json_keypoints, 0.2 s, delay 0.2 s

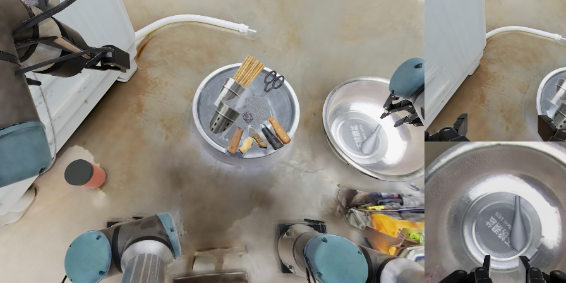R 389 -552 185, 0 0 -100, -62 -78 0, 40. L 381 230 425, 47 2 -88, 4 -100 -1, 88. Camera 94 -3 788, 33 1 -94, 1 -100 -1
{"right": {"points": [389.1, -551.7, 304.5, 407.6, -528.0, 184.5, 369.9, -575.1, 184.5]}, "left": {"points": [324.8, 227.0, 531.2, 383.1, 176.1, 424.9, 379.1, 283.6, 425.6]}}

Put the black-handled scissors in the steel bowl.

{"right": {"points": [391.7, -543.5, 329.4, 410.7, -520.0, 209.5, 373.2, -566.8, 209.4]}}
